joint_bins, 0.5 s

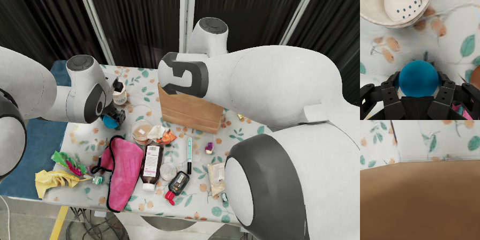R joints 5 21 12 -118 7 141 -21, 572 -45 128, 1 16 -99, -22 -96 -16, 42. L joints -4 19 2 -137 -2 157 -33, 501 233 34, 0 0 -100, -22 -98 0, 59. Camera 96 -67 866, 46 4 -89, 10 -100 0

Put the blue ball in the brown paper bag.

123 103 129 133 133 98 125 127 124 96 130 127 131 96 123 56
